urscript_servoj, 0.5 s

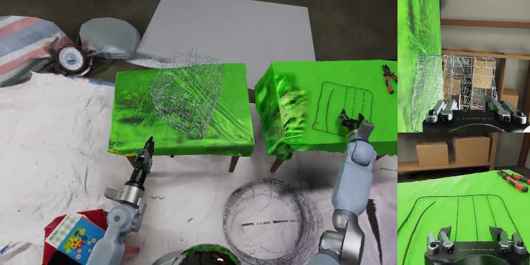R joints -29 55 33 46 24 -21 -8, 710 -647 49, 84 -27 -47, -30 -95 0, 66. L joints 80 -61 -24 -123 -118 -7 -11, 506 188 196, 97 -24 -10, 12 4 99, 36. Camera 64 11 1231, 42 1 -91, 0 -100 0
servoj([-0.4979, 0.9670, 0.5791, 0.8036, 0.4223, -0.3625, -0.1381]) # right
rq_move(92) # right
servoj([1.3924, -1.0691, -0.4262, -2.1508, -2.0641, -0.1199, -0.1950]) # left
rq_move(167) # left

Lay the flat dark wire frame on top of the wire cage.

servoj([-0.4781, 0.9769, 0.5625, 0.7479, 0.4127, -0.3234, -0.1542]) # right
rq_move(93) # right
rq_move(166) # left
